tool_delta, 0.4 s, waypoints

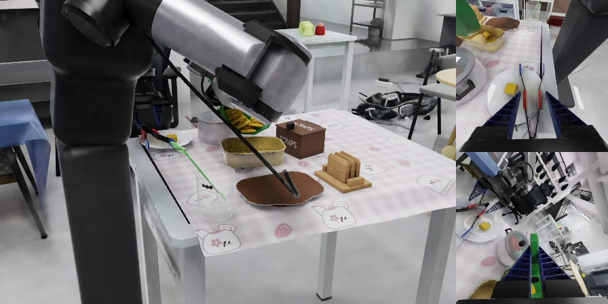R -28 301 1234, -26 22 94, 53 -78 33, 15. L -234 437 1301, 33 56 -76, -89 -8 -45, 56. Camera 495, 0 37 93, 100 1 0

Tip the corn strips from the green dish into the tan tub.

R493522466478517521485 L500500500500500500501
